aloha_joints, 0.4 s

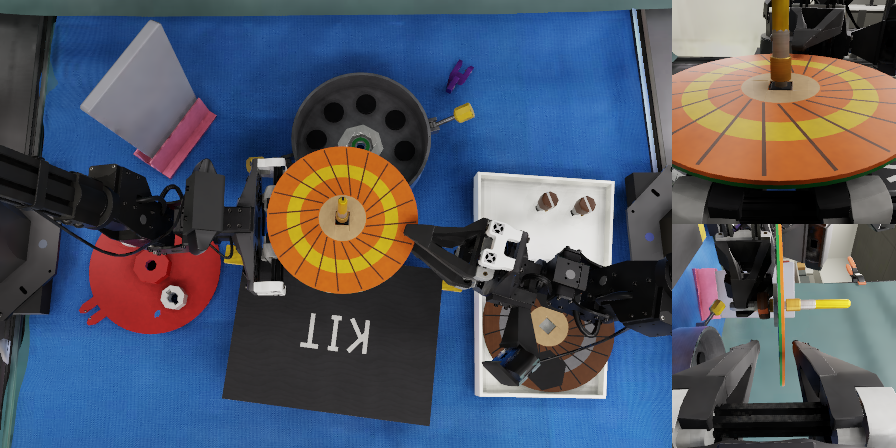R joints 23 13 61 41 -79 -100, -19 -76 168, 28 96 4, 0 -4 100, 25. L joints 0 21 51 -1 -78 0, -1 3 137, 1 -100 1, -100 -1 1, 7. Camera -141 -7 792, 21 2 -98, 1 -100 -2
[0.003, 0.365, 0.883, -0.016, -1.369, 0.004, 0.10, 0.397, 0.228, 1.060, 0.721, -1.381, -1.750, 0.37]

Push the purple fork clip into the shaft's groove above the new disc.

[0.003, 0.365, 0.883, -0.016, -1.369, 0.004, 0.00, 0.502, 0.129, 1.165, 0.883, -1.373, -1.588, 0.38]
